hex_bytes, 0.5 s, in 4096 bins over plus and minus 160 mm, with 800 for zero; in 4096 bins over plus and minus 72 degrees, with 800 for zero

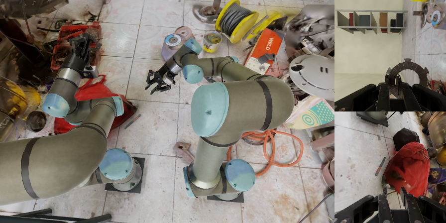R -68 869 567, -64 74 -21, -77 -58 28, 31. L -296 583 607, 15 0 99, 0 100 0, 17. Camera 1042, 2 89 45, 100 -2 0

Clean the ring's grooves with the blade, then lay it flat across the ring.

9B0783C309DA60D9F8A4C2A97696F87FF695803FF3
